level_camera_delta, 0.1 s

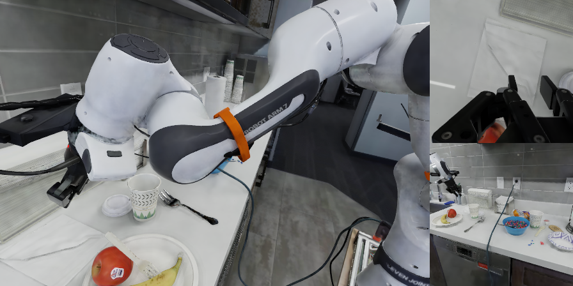R -250 312 372, -47 86 17, 13 -13 98, 34. Camera 487, 5 40 92, 99 -13 0

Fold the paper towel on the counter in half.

R539498504497501499499
